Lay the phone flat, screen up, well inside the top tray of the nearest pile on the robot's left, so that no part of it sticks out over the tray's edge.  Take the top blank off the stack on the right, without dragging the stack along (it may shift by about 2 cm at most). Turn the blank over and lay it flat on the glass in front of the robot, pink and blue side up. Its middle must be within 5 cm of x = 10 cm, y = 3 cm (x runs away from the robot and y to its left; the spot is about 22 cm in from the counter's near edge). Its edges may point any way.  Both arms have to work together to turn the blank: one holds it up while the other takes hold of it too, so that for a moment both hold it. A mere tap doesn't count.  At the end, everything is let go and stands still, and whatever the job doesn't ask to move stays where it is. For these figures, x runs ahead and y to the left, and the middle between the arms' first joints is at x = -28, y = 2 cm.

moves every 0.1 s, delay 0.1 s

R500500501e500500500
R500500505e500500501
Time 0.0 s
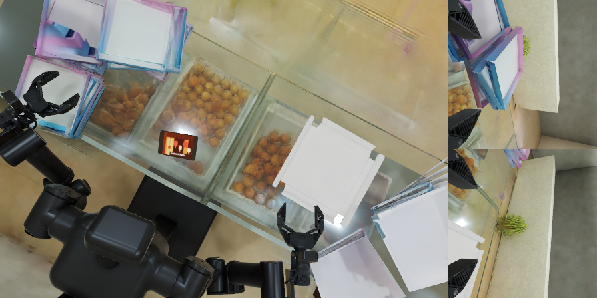C588 R569766219508526596600499492103e495794144 L370771321570529565568500427103e359796218

R500501511501500500500e500500502
R499501517502500501500e500501503
R498502522e500501504
R497503527502500502500e500501505
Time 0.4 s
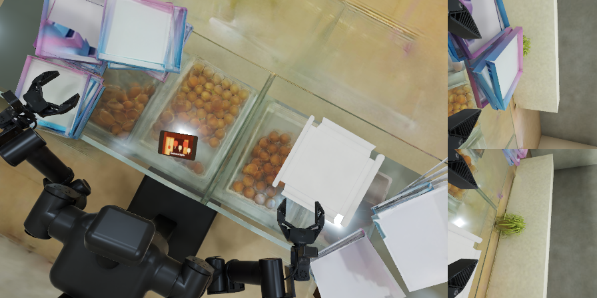C588 R569766225509524597600499491103e495794145 L370771321570529565568500427103e359796218

R496503532503500502500e500501505
R494504535503500502500e499501505
R491506538503500503500e499501506
R488507541502500504500e499501508
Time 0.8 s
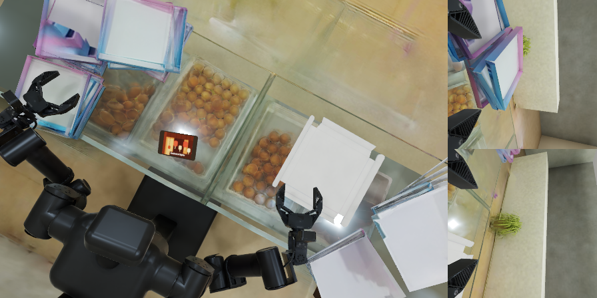C588 R568767239510520597599502489103e495794147 L370771321570529565568500427103e359796218

R485509544502500504500e500501508
R481509547502500504500e499501508
R477512547501500505500e499501509
R472513547500500506500e498502510
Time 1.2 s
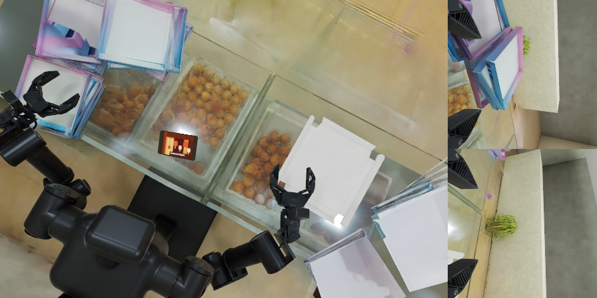C588 R562771257511519598599509487103e495795150 L370771321570529565568500427103e359796218

R468516547499500506500e498501510
R463517546499499506500e497501509
R459520544498499507500e497501509
R455522541496500507500e497501509
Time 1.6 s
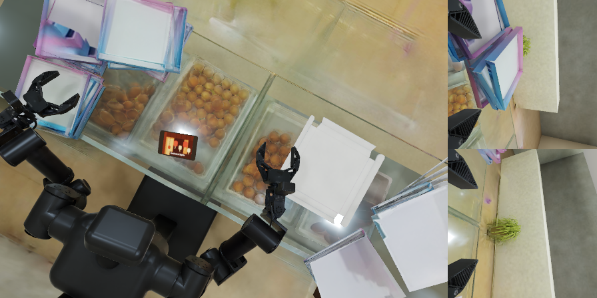C588 R549778275511522597597517485103e494795153 L370771321570529565568500427103e359796218

R450523538495500506500e496501509
R446524534495499505500e495501508
R443526529493499505500e495501508
R441527524492499504500e495501508
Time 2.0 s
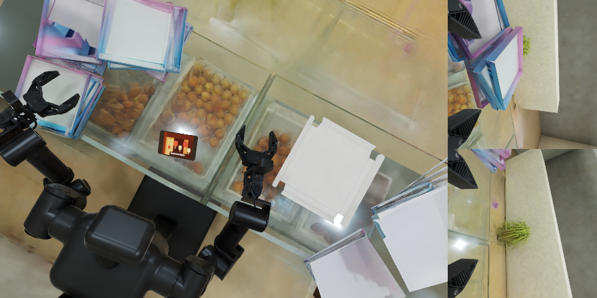C588 R529789288511531594595523481103e492796156 L370771321570529565568500427103e359796218

R439527520492498503500e495501508
R437529514491498503500e495501507
R438528508491497502500e495501506
R438526503490497500500e495501506
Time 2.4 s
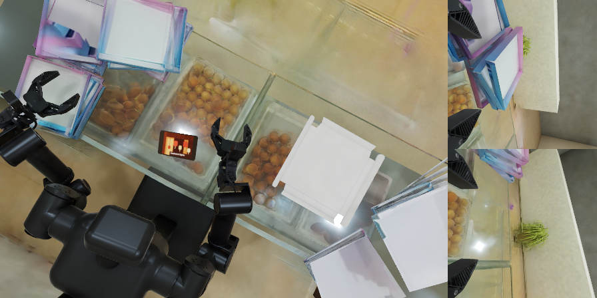C588 R506800294509543590595524479103e491796159 L370771321570529565568500427103e359796218

R441525498490498499500e495501506
R442523494491497499500e494501505
R446523489491496498500e495501504
R449521486491496497500e495501504
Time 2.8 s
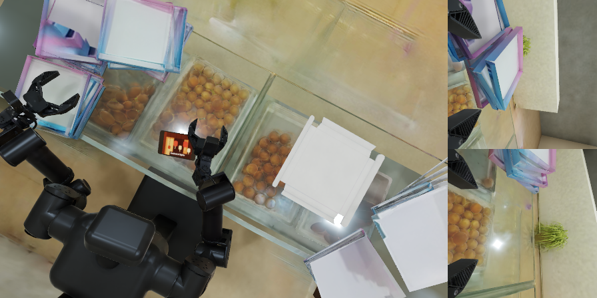C588 R484810291509556583596518478103e489796161 L370771321570529565568500427103e359796218

R453518484491497496500e496500505
R457516483492496496500e496500505
R462514483493496496500e496500503
R467512483494497496500e496500503
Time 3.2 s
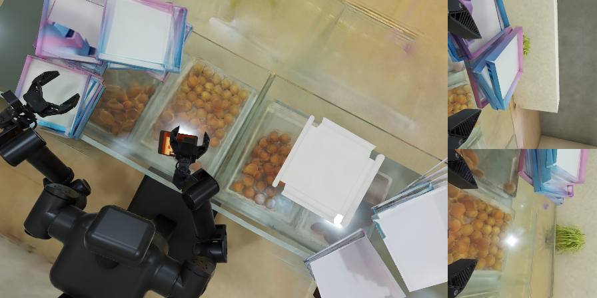C588 R468818283510565576597509479103e487797162 L370771321570529565568500427103e359796218

R470510484495497496500e496500503
R475508485495497496500e497500502
R480506487496497497500e498500503
R485504490497498498500e498500501
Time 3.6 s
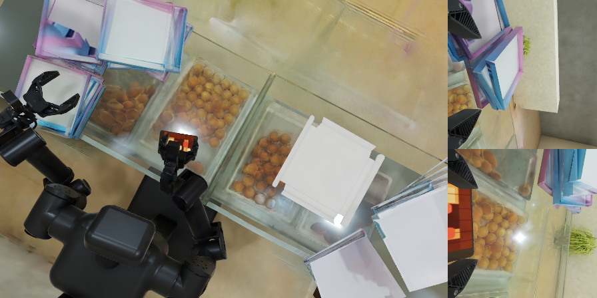C588 R458821277511569571598502482103e486797163 L370771321570529565568500427103e359796218

R489504492498498498500e498500501
R493502496e499500501
R497501498e500500501
hold
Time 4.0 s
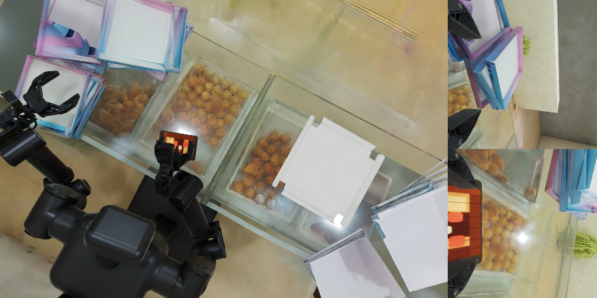C588 R455822275511570570599501484103e486797163 L370771321570529565568500427103e360796218

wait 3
R500500500 L501501498
R500500501 L502502497499500499500
R501501503 L503504493497500498500e490498488
R501501504e514497509 L504505489496500497500e487498483
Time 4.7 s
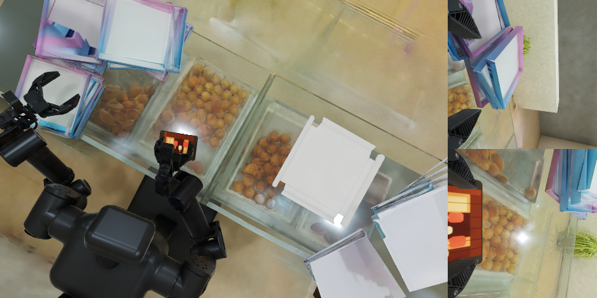C588 R455822275511570570599500484103e487796163 L371771320571528565568497427103e359796217

R500501506e516497512 L502508487495500498500
R502502507 L503507488495500497500
R501502508500500499492 L505507487496500496493
R501503508499500500492 L506507487496500496493e494498482
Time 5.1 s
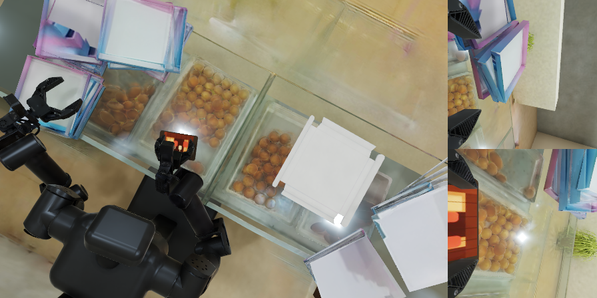C588 R456823277512570570599500484102e491796167 L373774315572529563568490427103e357796212

R500502509500500500494e511496512 L506507487495500496494e491497481
R500501509e515495512 L502509486495500498500
R502502508500499499495 L503507487496500497500
R501502508500499500495 L505507487495500496500
